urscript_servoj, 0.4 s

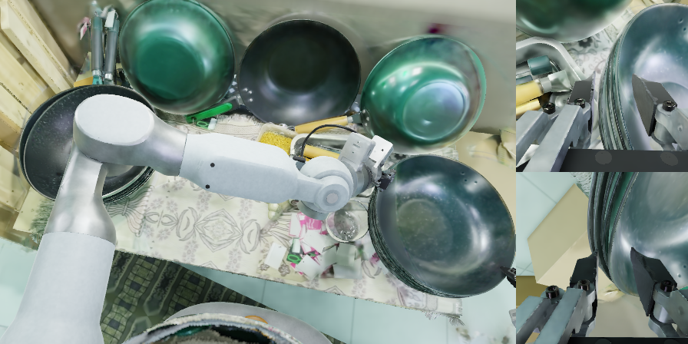R joints -132 31 93 112 -47 42 -32, 334 -516 136, 52 11 -85, 55 72 43, 26. L joints 153 81 -104 -92 -126 3 -40, 525 -242 159, 50 -55 -67, -53 -80 27, 30. Camera 131 -7 939, 39 7 -92, 19 -98 0
servoj([-2.3054, 0.5358, 1.6291, 1.9572, -0.8215, 0.7270, -0.5524]) # right
rq_move(183) # right
servoj([2.6658, 1.4107, -1.8100, -1.6032, -2.1979, 0.0479, -0.6923]) # left
rq_move(173) # left

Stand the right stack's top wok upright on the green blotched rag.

servoj([-2.3089, 0.5363, 1.6280, 1.9555, -0.8244, 0.7251, -0.5460]) # right
rq_move(222) # right
servoj([2.6663, 1.4169, -1.8076, -1.5982, -2.1929, 0.0496, -0.6865]) # left
rq_move(220) # left
